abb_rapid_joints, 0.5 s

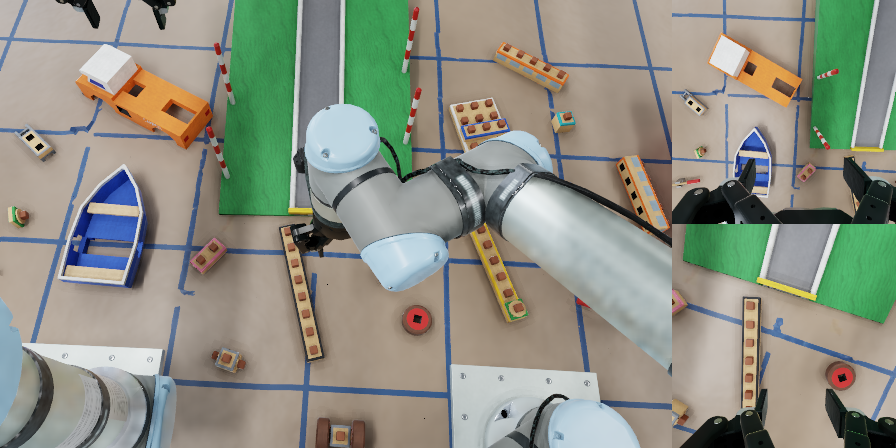R joints 122 -95 123 -117 -91 14, 278 -44 150, 0 -1 -100, 32 -95 1, 59. L joints -89 -91 -85 -94 91 -2, 509 259 359, 1 3 -100, 5 -100 -3, 87. Camera -4 -44 900, 39 1 -92, 5 -100 1
T_ROB_R: MoveAbsJ [122.4,-95.2,122.6,-116.9,-90.8,13.6], vmax, fine, tool0;
T_ROB_R: g_MoveTo 59.1;
T_ROB_L: MoveAbsJ [-88.9,-91.0,-84.8,-93.8,91.1,-2.4], vmax, fine, tool0;
T_ROB_L: g_MoveTo 87.2;

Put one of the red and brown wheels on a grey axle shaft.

T_ROB_R: MoveAbsJ [124.8,-93.8,123.3,-119.0,-90.8,14.4], vmax, fine, tool0;
T_ROB_R: g_MoveTo 59.6;
